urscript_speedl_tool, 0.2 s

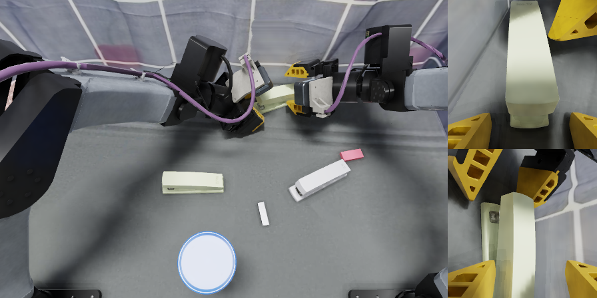R 141 497 364, -82 48 32, -14 -71 69, 50. L 65 535 344, 75 61 25, 33 -1 -94, 57. Camera 554, 0 91 41, 100 0 0

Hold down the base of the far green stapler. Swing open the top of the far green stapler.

speedl(in_tool([-0.002, 0.002, 0.018, -0.02, -0.01, 0.00]), a=5) # right
rq_move(117) # right
speedl(in_tool([-0.004, -0.001, 0.020, 0.00, 0.00, 0.00]), a=5) # left
rq_move(96) # left
